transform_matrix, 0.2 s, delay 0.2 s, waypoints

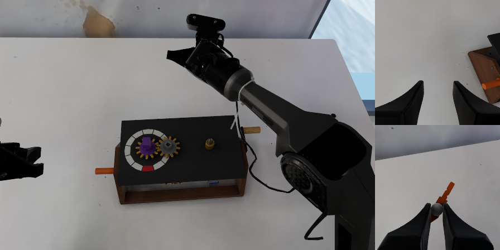R 511 -50 175, 71 -3 -70, -15 -98 -10, 15. L 241 311 197, 64 -15 -75, -22 -98 0, 39. Camera 2 4 683, 52 -3 -85, -2 -100 2
right matrix: 0.687 -0.150 0.711 0.511 -0.179 -0.983 -0.034 -0.050 0.704 -0.104 -0.702 0.175; gripper: 0.015
left matrix: 0.733 -0.217 0.644 0.241 -0.160 -0.976 -0.147 0.311 0.661 0.004 -0.751 0.197; gripper: 0.039

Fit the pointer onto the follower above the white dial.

right matrix: 0.688 0.039 0.724 0.419 -0.053 -0.993 0.103 0.017 0.724 -0.109 -0.682 0.213; gripper: 0.000
left matrix: 0.743 -0.212 0.635 0.241 -0.156 -0.977 -0.144 0.311 0.651 0.008 -0.759 0.197; gripper: 0.040
